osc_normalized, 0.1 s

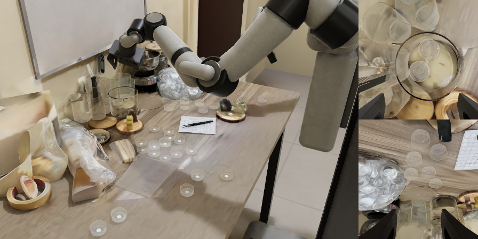R 312 -171 184, 48 15 -86, -30 96 0, 38. L 629 56 181, 38 -30 -87, -91 -30 -29, 63. Camera -43 956 611, 40 -77 -49, -89 -46 0

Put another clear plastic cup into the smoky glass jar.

[0.000, 0.000, 0.000, 0.000, 0.000, 0.000, 0.12, -0.030, 0.027, 0.027, 0.000, 0.006, 0.009, -0.55]
